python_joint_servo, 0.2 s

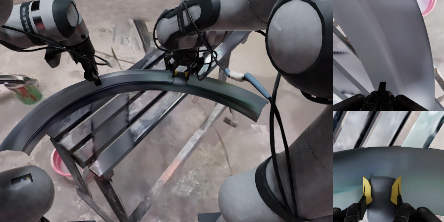R joints 0 0 14 -133 2 138 23, 512 -146 1005, 8 4 -100, -19 -98 -6, 51. L joints 26 -5 -36 -134 -19 128 -96, 476 152 1016, -4 -19 -98, 99 12 -7, 0. Camera -132 -25 1602, 62 -7 -78, -7 -100 4
right.servo_j([0.006, -0.003, 0.237, -2.325, 0.041, 2.403, 0.404])
right.gripper.move(0.051)
left.servo_j([0.460, -0.081, -0.636, -2.343, -0.326, 2.242, -1.674])
left.gripper.move(0.000)

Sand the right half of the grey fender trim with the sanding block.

right.servo_j([-0.030, -0.079, 0.198, -2.438, 0.060, 2.441, 0.436])
right.gripper.move(0.011)
left.servo_j([0.458, -0.058, -0.642, -2.363, -0.319, 2.261, -1.683])
